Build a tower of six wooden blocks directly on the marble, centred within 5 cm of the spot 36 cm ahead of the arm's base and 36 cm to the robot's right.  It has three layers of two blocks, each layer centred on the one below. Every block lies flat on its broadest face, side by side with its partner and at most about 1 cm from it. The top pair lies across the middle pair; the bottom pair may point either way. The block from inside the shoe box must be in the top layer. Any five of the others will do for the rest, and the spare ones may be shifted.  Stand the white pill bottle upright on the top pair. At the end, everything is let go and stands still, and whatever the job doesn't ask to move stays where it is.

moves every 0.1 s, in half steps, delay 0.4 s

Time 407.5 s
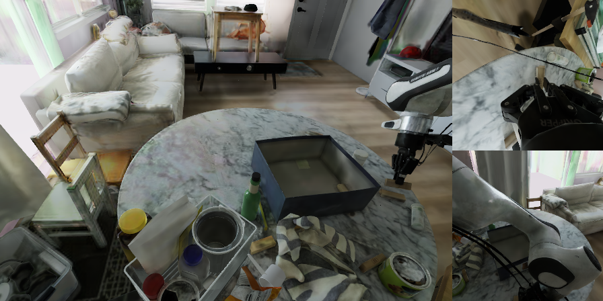C539 R656637383489585449468449421018e637516318

R487518514507500516490
R487516514507500516490
R487516514507500514490
R489512514509500514490
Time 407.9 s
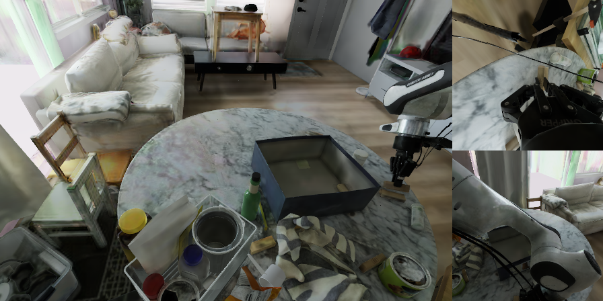C539 R656640383489585448468448421018e637519320

R488510516509500514490
R490508518509500514490
R490508518509502514490
R490508518509502514490
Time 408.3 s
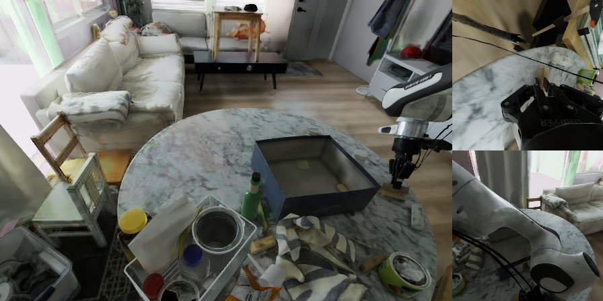C539 R656641382489584447469447421018e637519320

R490508518509502514490
R494506517510500512490
R497504514507500508490
R496502507
R495500503
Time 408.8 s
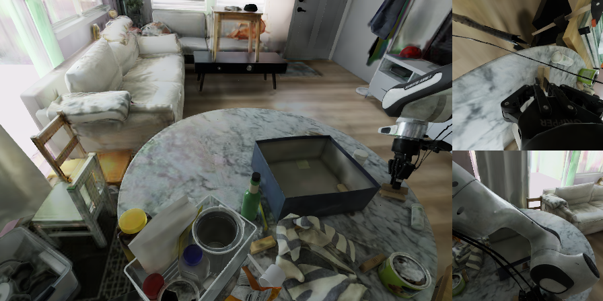C539 R655642383486584448470447421018e638519320

R495500503
hold
hold
hold
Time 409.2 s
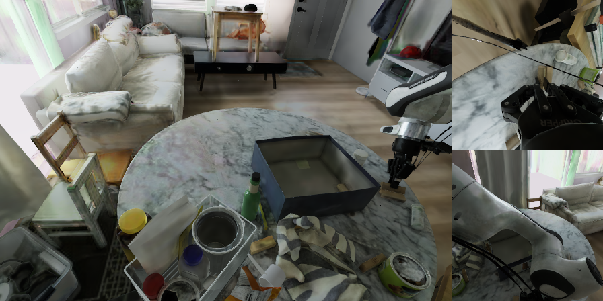C539 R655643384483585451472448419017e639520320

hold
hold
hold
hold
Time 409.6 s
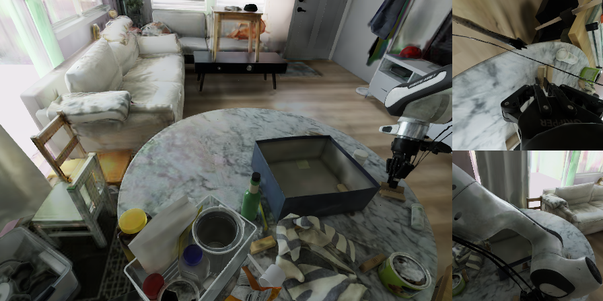C539 R655642385483585451472448419017e639520320

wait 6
R501500496
R500502492
R500504492500500500514
R500504492500500500507
R500504492500500500507
R500504492
R500504492
R499502494
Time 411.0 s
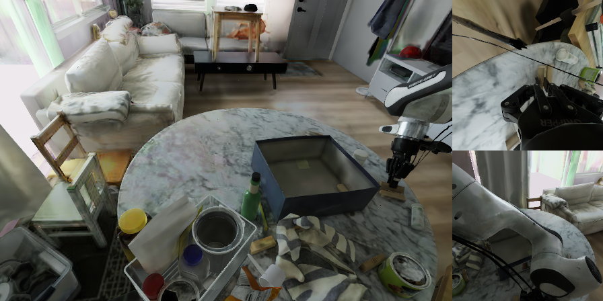C539 R655642385483586451472448419025e639520320

R499502496
hold
hold
hold
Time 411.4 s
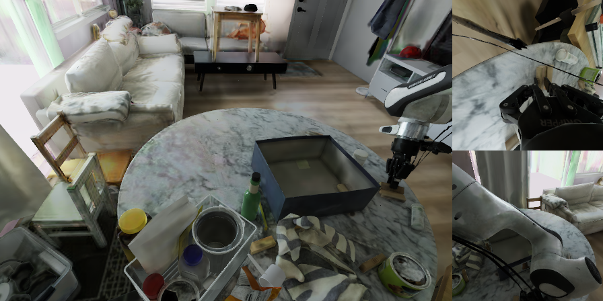C539 R655643384483585451472448419024e639520320

R500496500
R500494500
R501494504
R504494509
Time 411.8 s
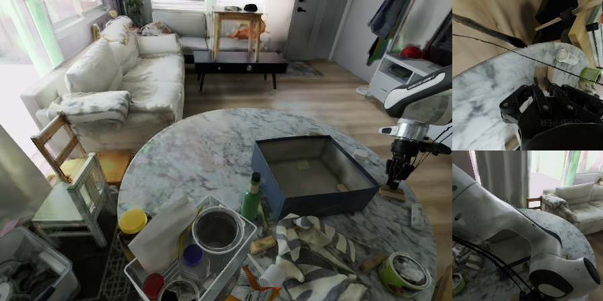C539 R655643384483585451472448419024e639519320

R507494516
R508494522
R507496524
R507498524
R504500511
R500502498
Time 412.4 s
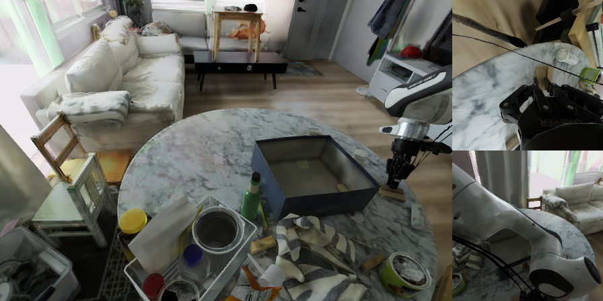C539 R655643385483586452472449419024e639519320

R498504489
R499504487
R496504483
R494502480
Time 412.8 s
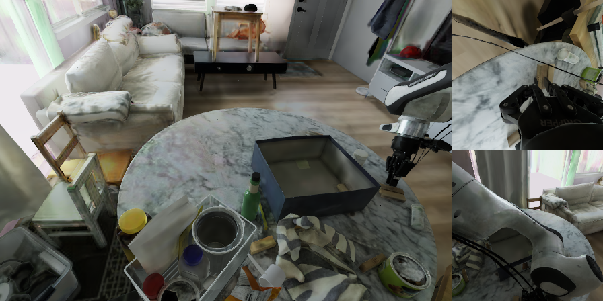C539 R655642386484586453472450418024e639519320

R492500480
R492498482
R494496489
R495496493
R497498497
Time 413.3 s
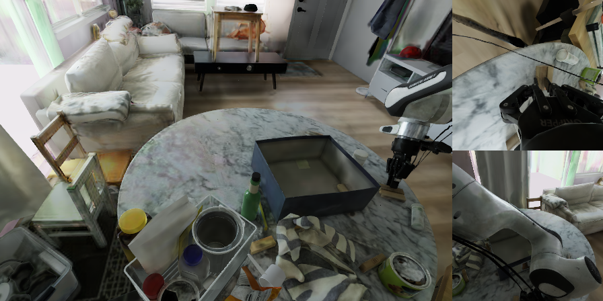C539 R655643384483586451472448419024e639519320

hold
hold
hold
R500494502
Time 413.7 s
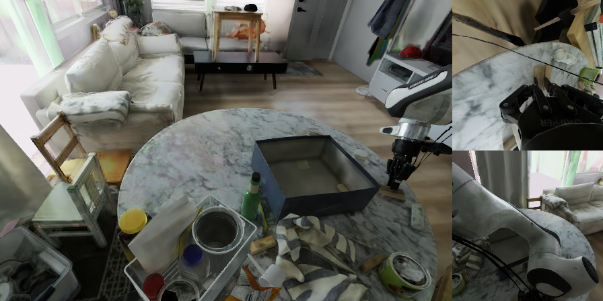C539 R654642383483586451472448419024e638518319

R501490504
R499470516502500498500
R494450527505502497500
R481424551513504495520
R468404573521506490520
R454396592527506487517
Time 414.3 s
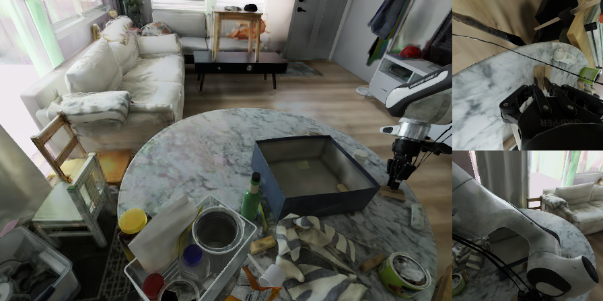C539 R654642383483586452472449419024e638517319

R446396601530508484508
R443406604532508482500
R443418604533510480500
R448438599530510482500
